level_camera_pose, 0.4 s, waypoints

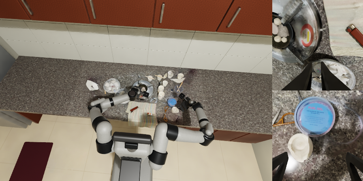R 423 1197 567, -35 87 34, 70 0 71, 89. L 19 1149 643, 7 97 23, -32 24 -92, 13. Camera 1298, 1 86 51, 100 -1 0
R606799392465587534570500571089 L505787411507597523468524408013

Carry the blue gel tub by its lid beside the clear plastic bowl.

R595813401466587536573500568089 L505787411507597524468524408013
